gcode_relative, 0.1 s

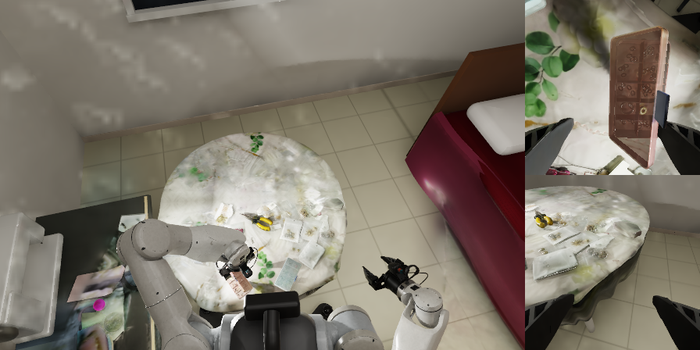R 260 -399 124, 75 33 -57, 40 -92 0, 82. L 304 104 55, -1 0 -100, -58 81 1, 82. Camera -82 21 1309, 54 -3 -84, -6 -100 -1

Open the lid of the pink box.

T2 G91 G1 X4.3 Y-6.0 Z4.6 A0.0 B0.0 C0.0 S82.4
